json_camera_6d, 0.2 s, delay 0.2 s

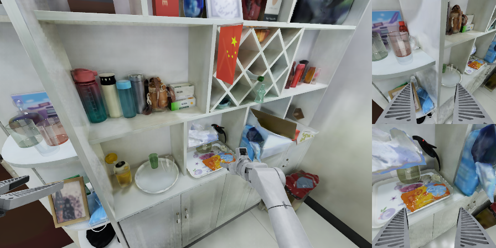R 266 232 869, 3 16 99, 100 -1 -3, 119. L -398 162 412, 14 3 99, 99 10 -14, 102. Base. Camera 788, 0 -86 -51
{"right": {"position": [0.266, 0.232, 0.869], "rotation": [-0.007, -0.988, 0.157, 1.000, -0.012, -0.025], "gripper": 0.119}, "left": {"position": [-0.398, 0.162, 0.412], "rotation": [0.100, -0.995, 0.013, 0.986, 0.097, -0.139], "gripper": 0.102}, "base": [0.000, 0.000, 0.000]}

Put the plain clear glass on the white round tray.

{"right": {"position": [0.266, 0.232, 0.868], "rotation": [-0.007, -0.987, 0.158, 1.000, -0.012, -0.025], "gripper": 0.119}, "left": {"position": [-0.463, 0.089, 0.388], "rotation": [0.069, -0.998, 0.015, 0.993, 0.067, -0.097], "gripper": 0.104}, "base": [0.000, 0.000, 0.000]}
